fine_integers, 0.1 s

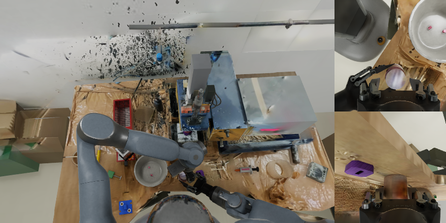R 287 -78 28, 55 69 -47, -79 62 0, 52. L 285 -77 88, -2 0 -100, 87 49 -2, 66. Camera 48 24 1187, 47 -3 -88, -5 -100 1
28719,-7770,2848,-9255,18918,5512,5186,28458,-7698,8757,-15735,-26933,124,6598

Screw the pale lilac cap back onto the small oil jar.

28727,-7776,2852,-9239,18927,5514,1026,28745,-7857,14336,-15823,-27018,121,6642
